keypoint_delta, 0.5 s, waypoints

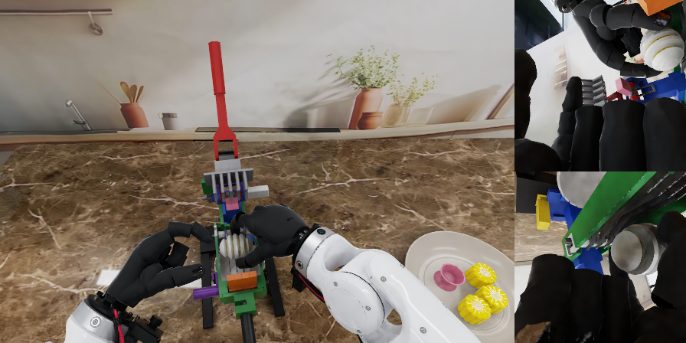R -28 500 277, -82 56 -16, 18 -1 -98, 41, tips -3 -119 203, 10 -171 195, -25 -133 94, -8 -135 88, 8 -125 80. L -77 397 207, 90 -43 -3, 9 12 99, 36, tips -14 126 201, -2 168 193, -23 131 94, -13 128 84, 4 124 76. Camera 625, 0 73 69, 100 0 0

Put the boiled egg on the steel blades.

R501506504508501458494502538t500500500i500500500l500500500 L500500500500501505500500496t501500500i500499500
